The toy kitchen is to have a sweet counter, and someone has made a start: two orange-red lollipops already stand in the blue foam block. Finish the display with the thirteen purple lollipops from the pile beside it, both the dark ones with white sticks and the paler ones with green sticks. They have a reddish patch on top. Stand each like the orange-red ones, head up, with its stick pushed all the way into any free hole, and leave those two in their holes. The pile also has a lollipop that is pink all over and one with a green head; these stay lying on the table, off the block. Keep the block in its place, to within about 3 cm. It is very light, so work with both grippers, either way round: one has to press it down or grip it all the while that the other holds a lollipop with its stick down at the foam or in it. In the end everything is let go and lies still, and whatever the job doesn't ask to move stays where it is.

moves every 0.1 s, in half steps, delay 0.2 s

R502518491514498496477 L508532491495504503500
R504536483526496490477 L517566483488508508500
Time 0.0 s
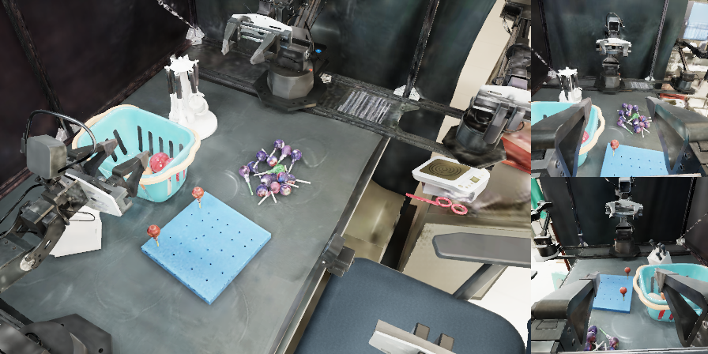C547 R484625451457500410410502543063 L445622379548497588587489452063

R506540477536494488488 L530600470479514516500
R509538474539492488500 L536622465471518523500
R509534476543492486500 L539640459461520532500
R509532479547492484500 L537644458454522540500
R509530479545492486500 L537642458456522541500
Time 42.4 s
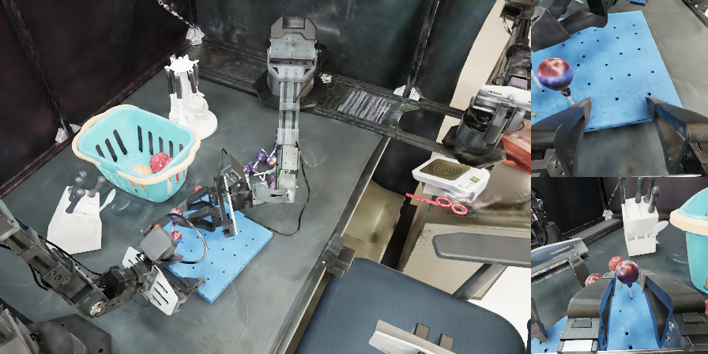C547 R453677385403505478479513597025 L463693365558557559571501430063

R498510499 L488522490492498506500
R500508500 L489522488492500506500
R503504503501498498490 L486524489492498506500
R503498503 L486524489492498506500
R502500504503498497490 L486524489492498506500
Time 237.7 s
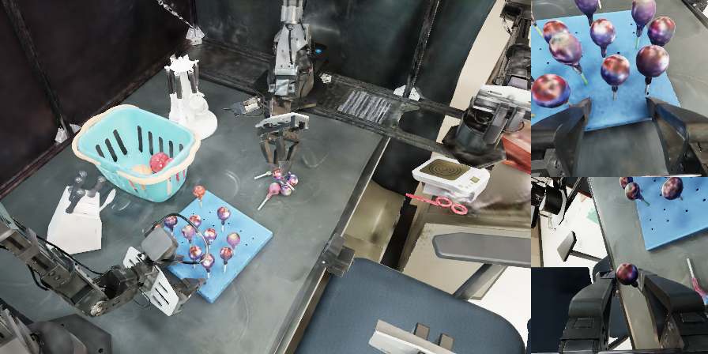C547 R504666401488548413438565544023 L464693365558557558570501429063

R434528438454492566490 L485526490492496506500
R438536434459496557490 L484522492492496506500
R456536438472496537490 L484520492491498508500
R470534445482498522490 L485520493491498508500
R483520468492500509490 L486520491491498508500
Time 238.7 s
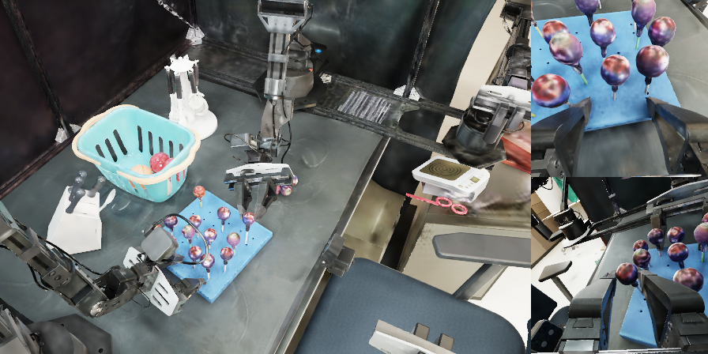C547 R491676382481508402409536520023 L464693365558557558570501429063

R494500501 L485522493492496506500
R494500501 L484524492491496508500
L485522493492496506500
L485524493492496506500
L485526493491498508500
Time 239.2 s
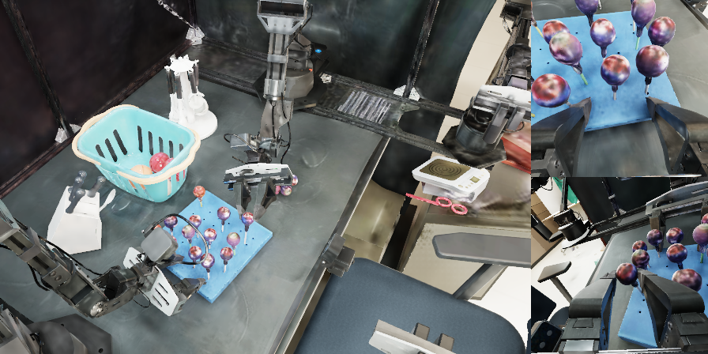C547 R491676382481507402409536521023 L464693365558557559570501429063

L484524492491498508500
L485522493491498508500
L485520490491496508500
L485518493491496508500
L485520493492496506500
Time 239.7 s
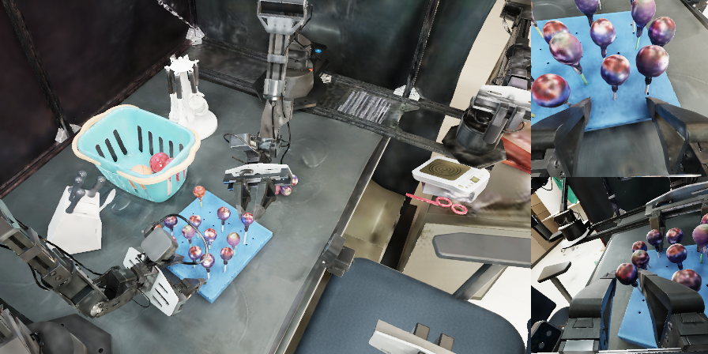C547 R491676382481507402409536521023 L464693365558557559570501429063

L485522493492498506500
L484524492492498506500
L484524492492498506500
L484524492492498506500
L485522493492496506500
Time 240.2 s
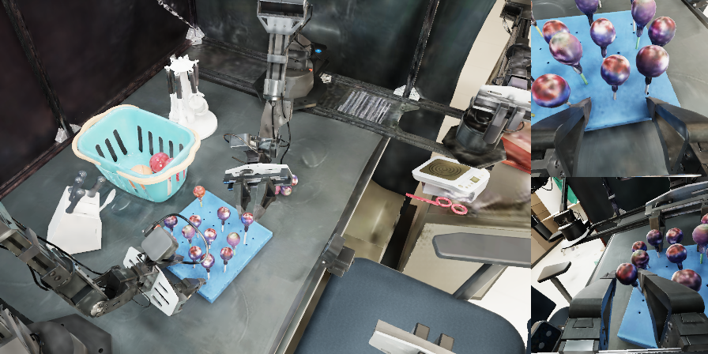C547 R491676382481507402409536521023 L464693365558557558570501429063

L486522491492496506500
L485522490492496506500
L484524492492498506500
L484526492491498508500
L486526491491498508500
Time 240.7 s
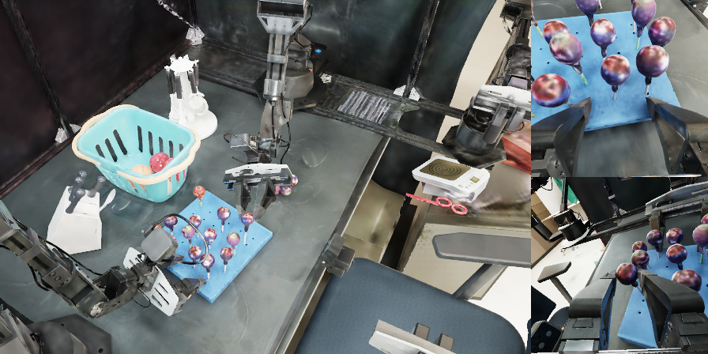C547 R491676382481507402409536521023 L464693365558556559571501429063

L485524493491496508500
R500500503498500496490 L486524491491498508500
R502502507498500490490 L486524491491498508500
R502508507498500490490 L485522493491498508500
R501512506501500493490 L485520493492496506500
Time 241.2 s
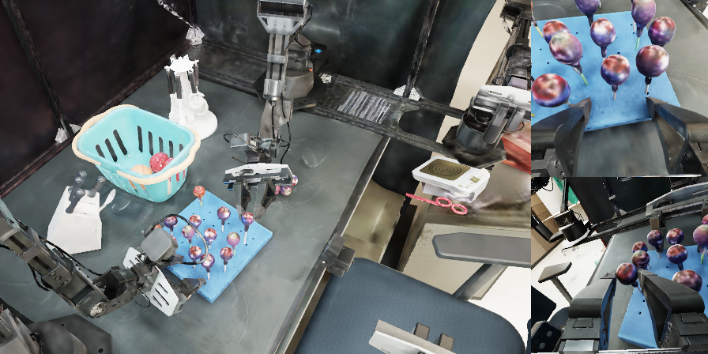C547 R491675382481506402409538520023 L464693365558556559571501429063

R501514506 L484520492491496508500
R499514507 L486518491492498506500
R501512506 L485520493492498506500
R501512506 L485522493492498506500
R501508506 L485524493492498506500
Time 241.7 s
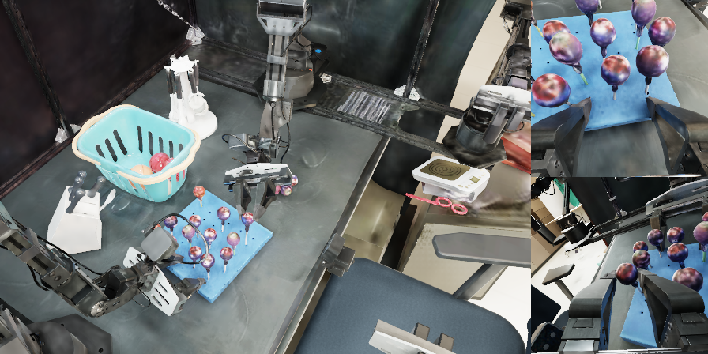C547 R491675382481506402410539520023 L464693365558557558571501429063

R501510506 L484526492492496506500
R501508506 L485524493492496506500
R500506503 L486522491492496506500
L485520493491496508500
L484520492491498508500
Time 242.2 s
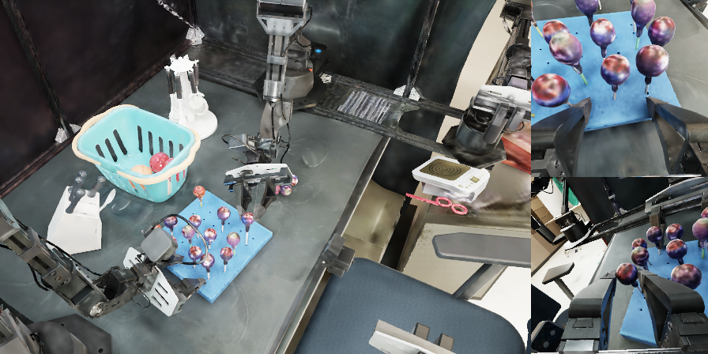C547 R491676383481507402411540520023 L464693365558556559570501429063

L485522493492498506500
L485524493492498506500
L485524493492496506500
L484522492492496506500
L486522491491498508500
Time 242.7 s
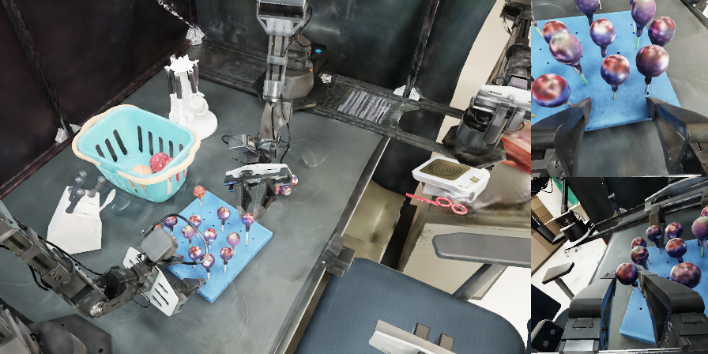C547 R491677383481507402411540520023 L464693365558557559570501429063

R499504502 L484520492491496508500
R502506504500500503490 L486520491492498506500
R502506501 L484522492492498506500
R502506501 L484524492492498506500
R502502504 L485524493492496506500
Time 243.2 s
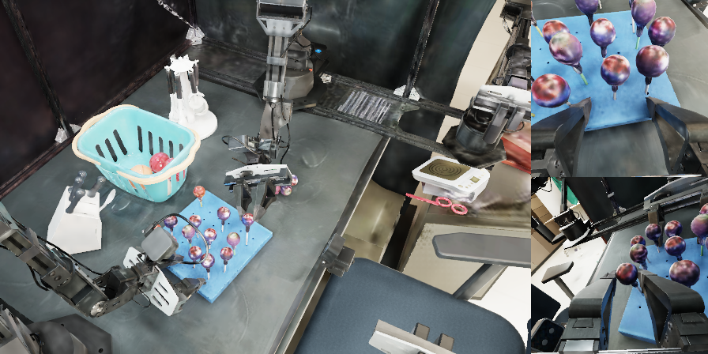C547 R491677383481507402411540520023 L464693365558557558570501429063

R501500506 L485522493492496506500
R501500506 L485522490492498506500
R502502504 L484524492491496508500
R501506498506500499490 L485524493491496508500
R498506493510502498490 L484526492491498508500
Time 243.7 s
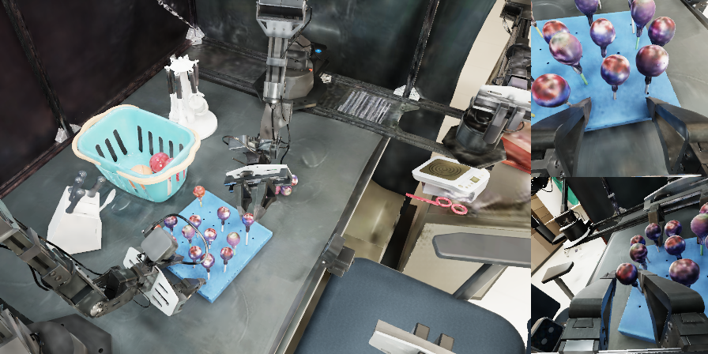C547 R491678384481507402411540520023 L464693365558557559570501429063

R499510486522500495490 L484526492492498506500
R495504478531500494490 L484524492492496506500
R495504475534500494490 L485522490491496508500
R493506476532502493490 L485522493491496508500
R496504483519502495490 L484522492491498508500
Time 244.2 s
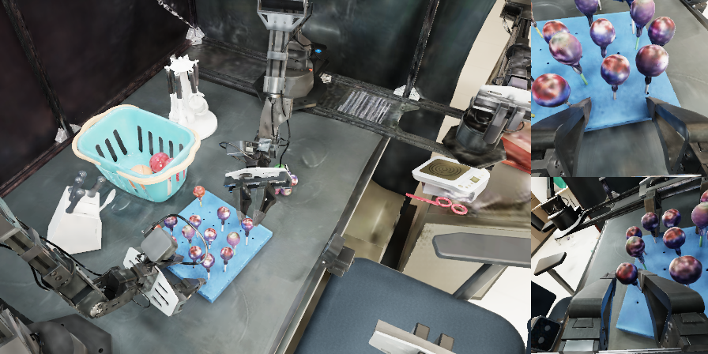C547 R490681381481524405412540527023 L464693365558556559571501429063

R498502490510500500490 L484522492491498508500
R501504496 L484522492491498508500
R501502496 L485522493492496506500
L485522493492496506500
L486524491492498506500
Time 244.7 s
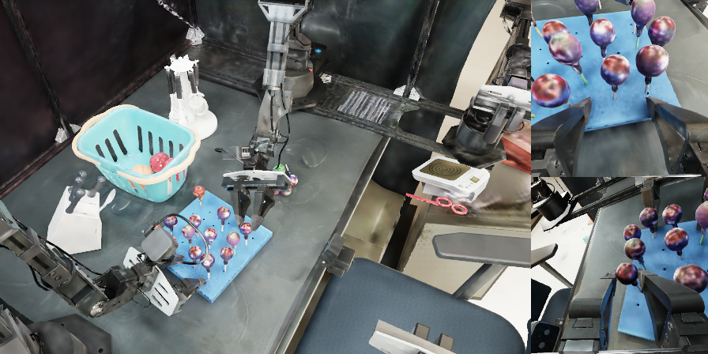C547 R490681379481532407413539531023 L464693365558557559570501429063

L484524492491498508500
L484524492491498508500
L484522492492496506500
L485520490491496508500
R498496499502500501514 L485518490491498508500
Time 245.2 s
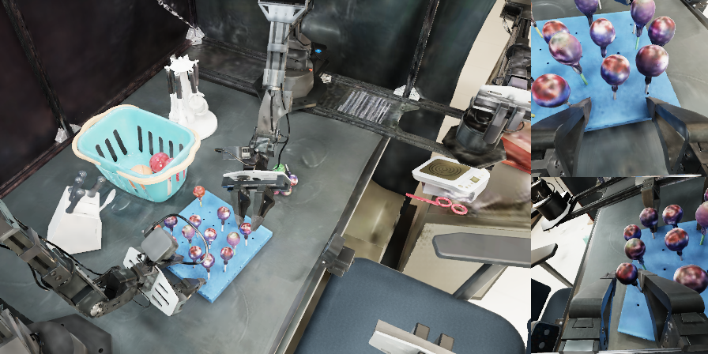C547 R490681379481532407413539531023 L464693365558556559570501429063

R498490499502500501509 L484520492492498506500
R503478518502500501506 L484524494492496506500
R506454534 L486526491492498506500
R521444569512494505500 L486524491492498506500
R537450597528488507500 L485522493492496506500
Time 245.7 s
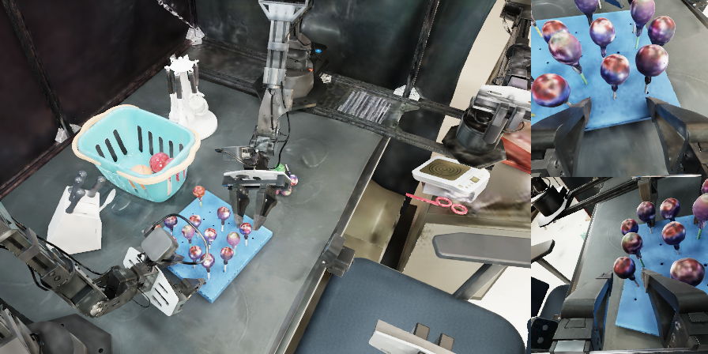C547 R490680383481535408414539532032 L464693365558557559570501429063

R546462608545482511500 L485520493492496506500
R552478607558476511500 L485520490492498506500
R554492598565470512500 L484522492491496508500
R552496592568468512500 L484522492491498508500
R553496587570464509500 L484522492492496506500
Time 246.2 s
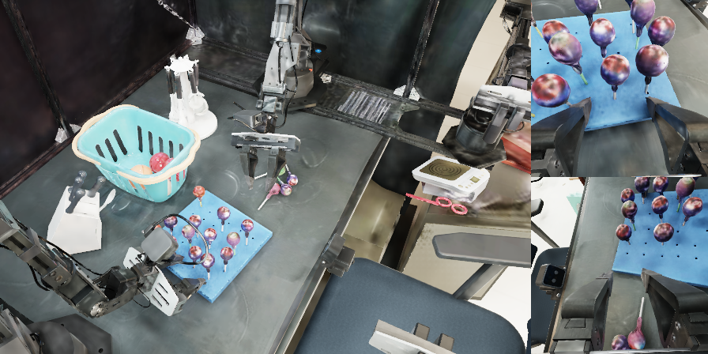C547 R498675406488565425407520532032 L464693365558557559570501429063

R552492584572462507500 L484524492492498506500
R557492591566458508500 L486524491492498506500
R557492594560458505500 L485522493492496506500
R554492583546464504500 L484522492491496508500
R547492572533468504500 L485522493492498506500
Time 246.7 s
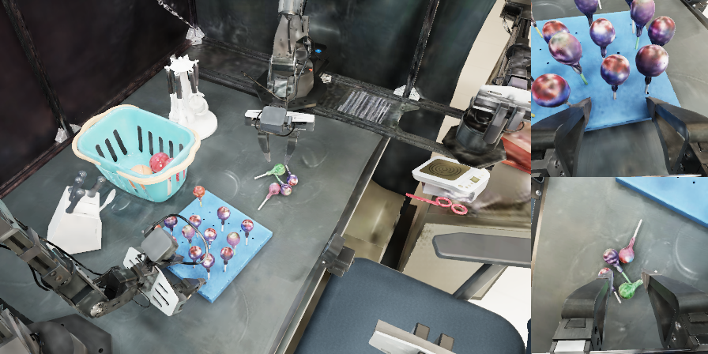C547 R509678429499595469400502510032 L464693365558556559570501429063

R530490535516480503500 L484522492491496508500
R515492513504490501500 L485522490492498506500
R506496502 L484522492492498506500
R504496498 L484524492492496506500
R505496497 L486524491491498508500
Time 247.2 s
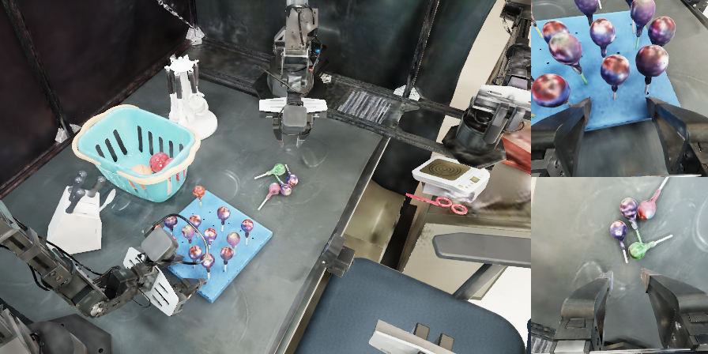C547 R514677438500599483400500498032 L464693365558557559570501429063

R505496497 L484524492491498508500
R504496495 L484524492491496508500
R504496495 L485520493491496508500
R501496496 L486520491491498508500
R503498497 L485520493492498506500
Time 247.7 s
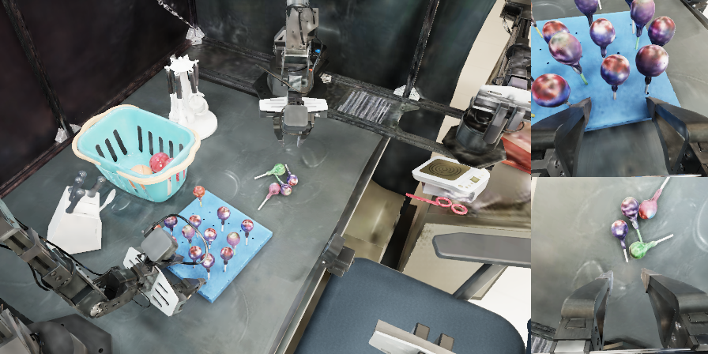C547 R514677438500599483400500497032 L464693365558557559571501429063

R500496497 L484522492492498506500
R501498496 L484522492492498506500
L485522493492496506500
L485522493492496506500
L484522492492496506500
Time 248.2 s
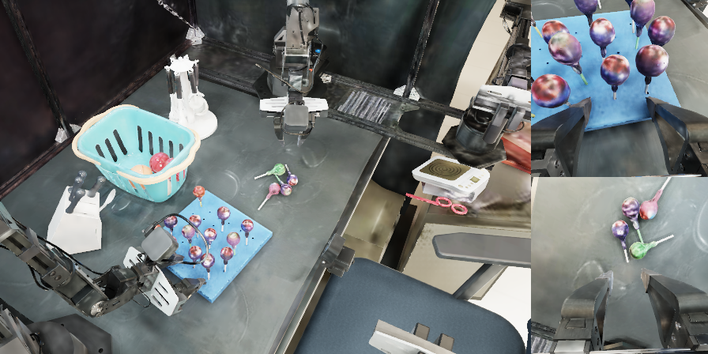C547 R514677438500599483400500496032 L464693365558557558570501429063

L484522492492496506500
L484522492492496506500
L484524492492498506500
R509512471519496508508 L484524492492498506500
R520522441540494515508 L485524490492498506500
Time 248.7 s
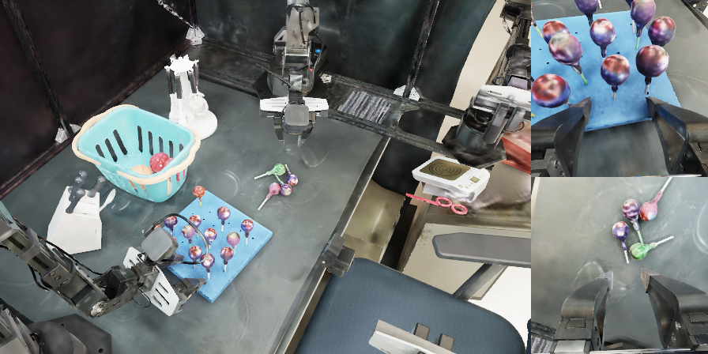C547 R514677437500598483400500496032 L464693365558557559570501429063

R522544435552494525505 L486522491492496506500
R517560444557496531500 L485522493491496508500
R502570473542498524500 L484524492491496508500
R490574500524500515500 L485522493492498506500
R484564513511502506500 L484522492491498508500
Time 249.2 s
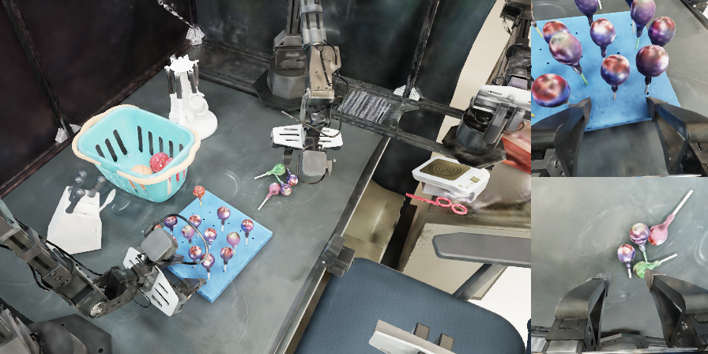C547 R519686426485598516401486490039 L464693365558556559571501429063

R484552513505504504500 L484522492491498508500
R486534517 L485522490492498506500
R489518514 L484522492492496506500
R490506512 L486522491492496506500
R490504512 L485524490491498508500
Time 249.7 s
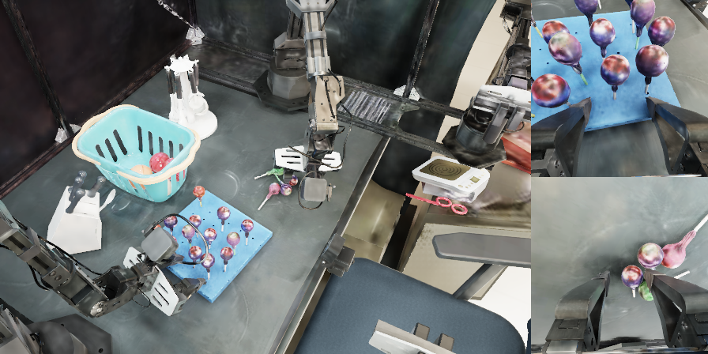C547 R518696426483597519402484490039 L464693365558557559570501429063

R490504512 L484526492491498508500
R491504514 L484526492491498508500
R494502508 L485526490491498508500
R495502506 L484524492492496506500
R497500503 L485522490492496506500
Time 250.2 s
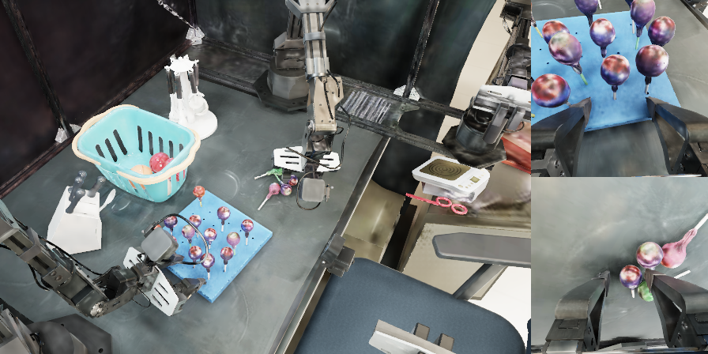C547 R517696427482596520402484491039 L464693365558557559570501429063

L484522492491496508500
L484522492491498508500
L484524492491498508500
L484522492492498506500
L485522490492498506500
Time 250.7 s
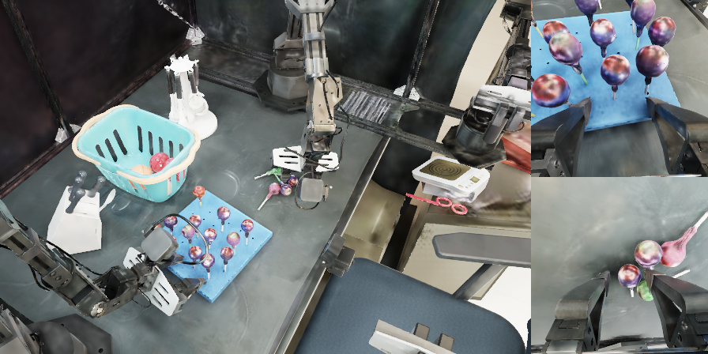C547 R516696428482596521402484491039 L464693365558557559570501429063

R500500500500500500461 L484522492491496508500
R500500500500498500461 L486522491491496508500
R501498498498500499476 L484522492492498506500
R501498498498500499478 L484522492492498506500
R501498498498500499478 L485524490492498506500
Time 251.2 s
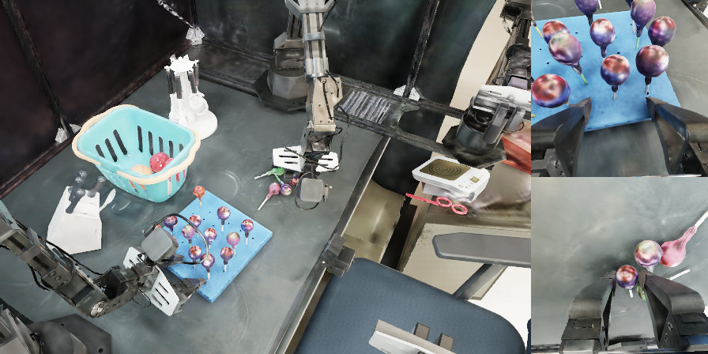C547 R516696428482596521402484491024 L464693365558557559571501429063

R500500500500500500478 L485526490491496508500
R501464493497500497490 L485524490491498508500
R501430486495502496490 L484524492492498506500
R485398467464516484490 L484524492491498508500
R473382452434530469490 L485524490491498508500
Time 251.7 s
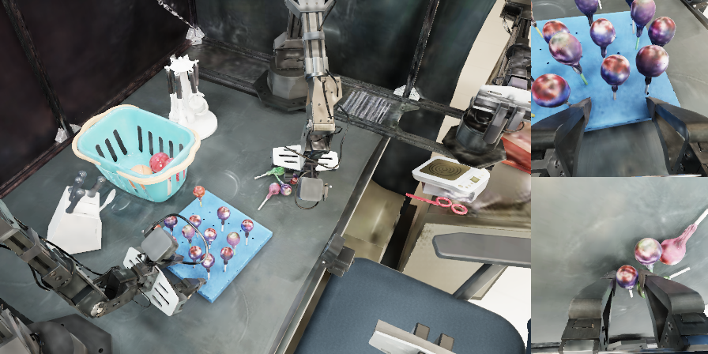C547 R516693428483596521402485492024 L464693365558556559570501429063

R453398451416540467490 L484522492491496508500
R446420456412544469490 L485522493491496508500
R449442458410542478490 L484522492491496508500
R451454459411542486490 L484522492492498506500
R452466463416540495490 L484522492492498506500
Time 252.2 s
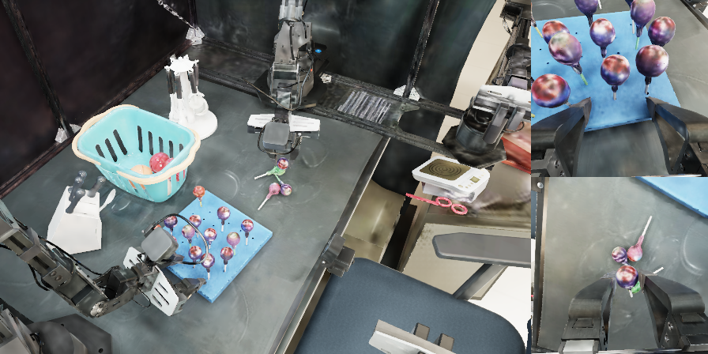C547 R507673419502594466403510522024 L464693365558557559570501429063

R450468467421540502490 L485524490491498508500
R450476469429538511490 L485522490492496506500
R446476471434540518490 L485522493492496506500
R443480471442540527490 L484524492491496508500
R446492471449538533490 L484526492491498508500
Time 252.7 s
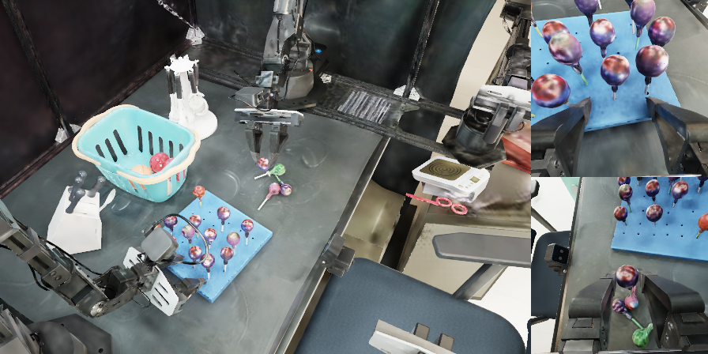C547 R495666411483557420411526538024 L464693365558557559571501429063

R441504467459538541490 L484526492492498506500
R439514468465540546490 L484526492491498508500
R447530467472536544490 L484524492491496508500
R455534463474532541490 L484522492491496508500
R469542469483520527490 L485520490491498508500
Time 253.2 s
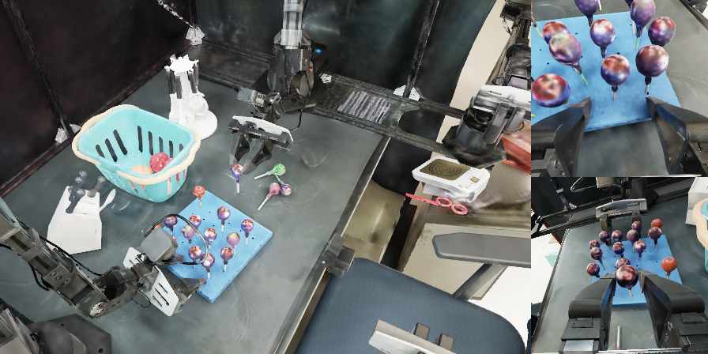C547 R481668405446520418420517557023 L464693365558556559570501429063

R483546473492512516490 L484520492491496508500
R495528481495504506490 L484522492491498508500
R502512488 L485524493492498506500
R504502493 L484526492492498506500
R506502492 L485524490492496506500
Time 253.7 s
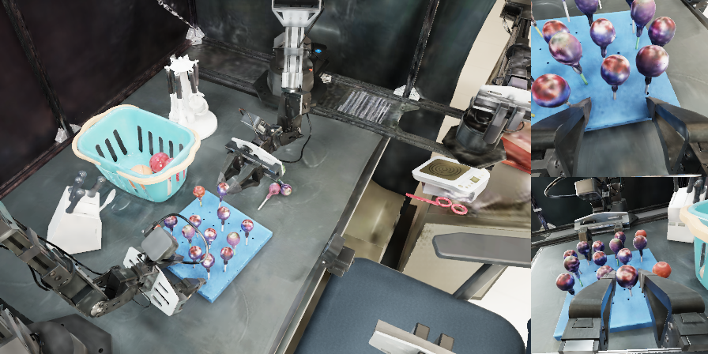C547 R476675402436507424424511565023 L464693365558557558570501429063

R506500492 L485522493491496508500
R506500492 L485520493492498506500
R506500492 L484522492491498508500
R504500495 L485520493491498508500
R504502498 L485522490491496508500
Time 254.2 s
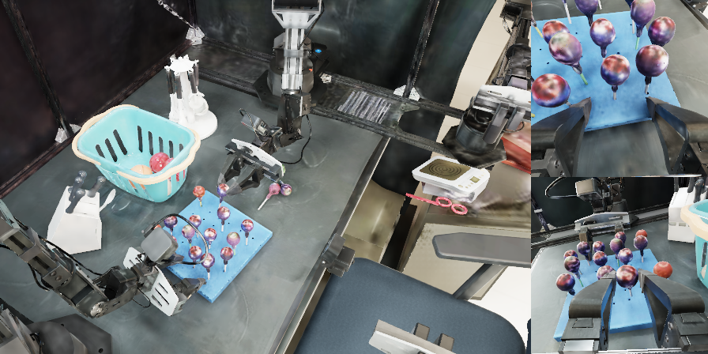C547 R476675401436507423424511564023 L464693365558556559570501429063

R504498498 L486522491492496506500
L485522493492496506500
L484524492492498506500
L484524492492498506500
L485524490492498506500
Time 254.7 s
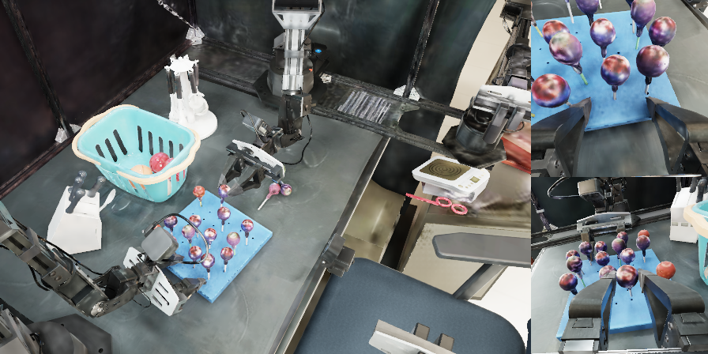C547 R477675401437506423424511564023 L464693365558557559571501429063

L484522492491496508500
L484522492491496508500
L484522492491498508500
L484522492492498506500
L485522490492498506500
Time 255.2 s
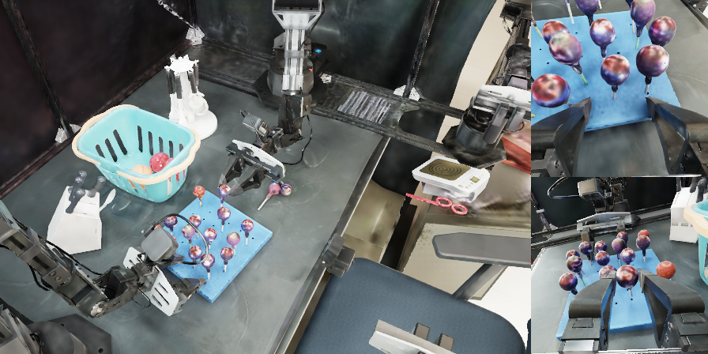C547 R477675401436506423424511564023 L464693365558557559570501429063

R498506496500502503490 L485522493492496506500
R496512492 L486522491492498506500
R498516493 L485520493492498506500
R497516497 L484522492492496506500
R498510499 L486520491492496506500
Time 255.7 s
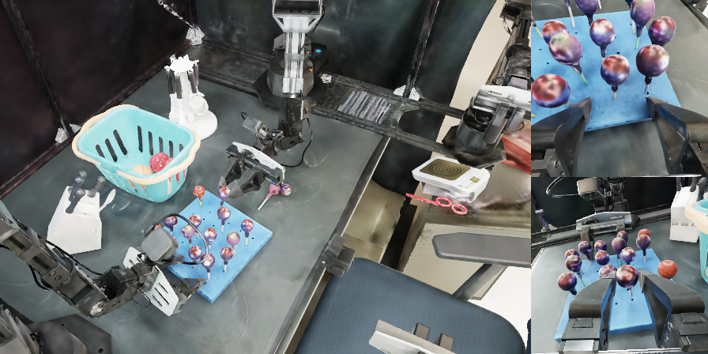C547 R476677400436506424424511564023 L464693365558557558570501429063

R498504499 L485520493492496506500
L484522492492498506500
L485524493492498506500
L485526490492498506500
L485524493492496506500
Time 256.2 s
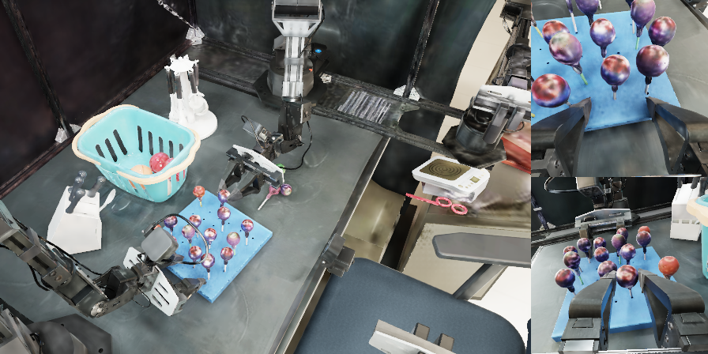C547 R476678399436506424424511564023 L464693365558557559570501429063

L485522493491496508500
L484522492491496508500
L484522492491498508500
L484520492491498508500
L484522492491498508500
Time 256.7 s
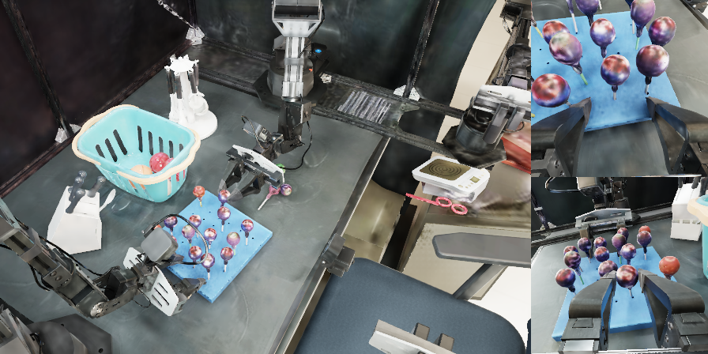C547 R477678399436506423424511564023 L464693365558556559571501429063

L485524490491496508500
L486522491492496506500
L484524492492498506500
L485526493492498506500
L485526490492498506500
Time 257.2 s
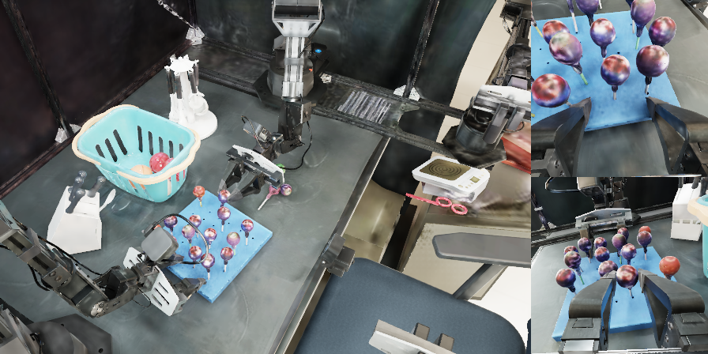C547 R477678399436506423424511564023 L464693365558557559571501429063

L484524492491496508500
L486522491491496508500
L484520492491496508500
L484518492491498508500
L484520492491498508500
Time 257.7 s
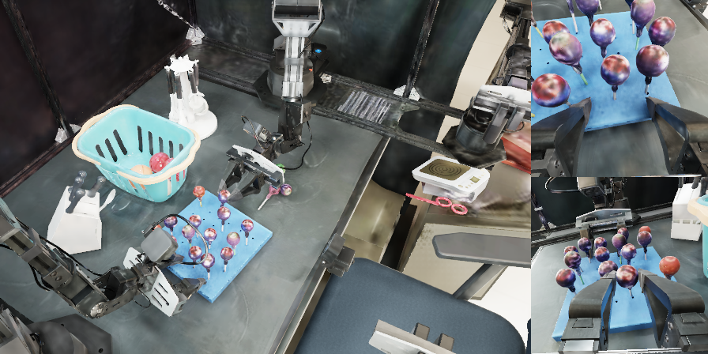C547 R477678399436506423424511564023 L464693365558556559571501429063

L485522493492498506500
L485524493492496506500
L485524493492498506500
L485524493492498506500
L485522493492496506500
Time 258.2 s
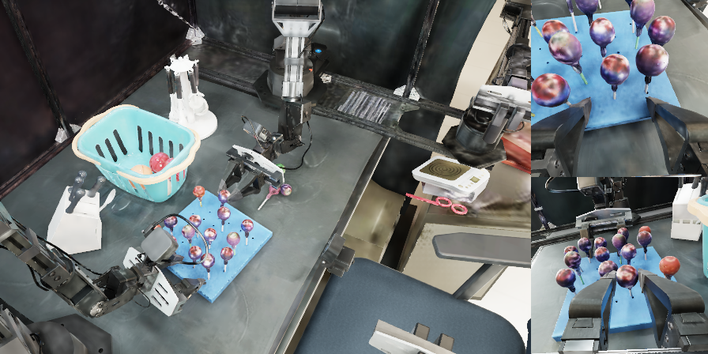C547 R477678399436506423424511564023 L464693364558557558570501429063

L485520493492496506500
L485520493492496506500
R499504502 L485522493492496506500
R497504503 L485522493492496506500
R499506502 L485522493492496506500
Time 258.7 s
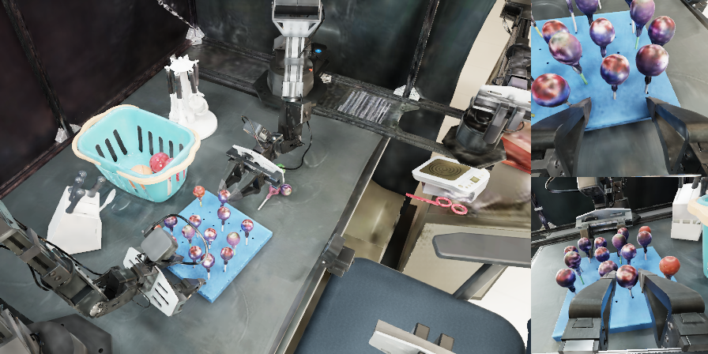C547 R477678399436506423424511564023 L464693364558557559570501429063

R499508502 L485524493492498506500
R499506504 L485524493492498506500
R501502506501500498490 L484524492491498508500
R499504507503502497490 L484522492491496508500
R499504504 L485520493491496508500
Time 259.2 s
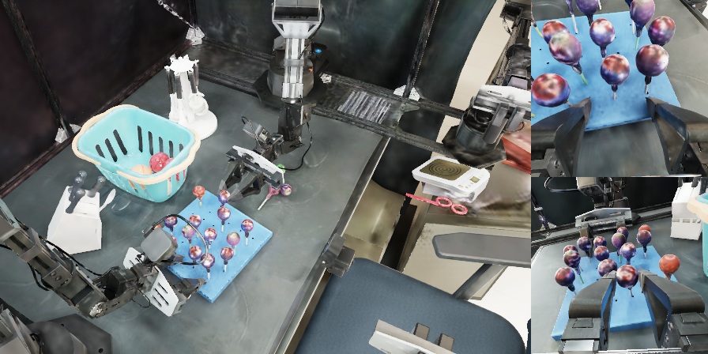C547 R477679399436505423424511564023 L464693365558556559570501429063

R494506501509504489490 L485522490491498508500
R492506494513508485490 L484522492491496508500
R488512490519512477490 L485522493492498506500
R487512487523516472490 L484524492492498506500
R485508487521520471490 L484524492492496506500
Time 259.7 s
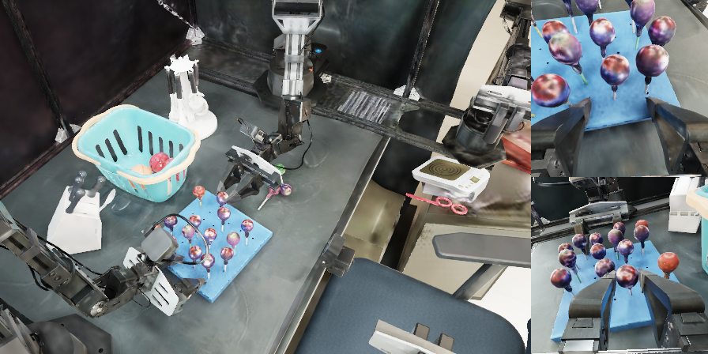C547 R475680399433516427428512568023 L464693365558557559570501429063

R488512490520520472490 L485522493492496506500
R494502495511512483490 L485522493492498506500
R497504497505506491490 L485522493492496506500
L485524493491496508500
L486524491491498508500
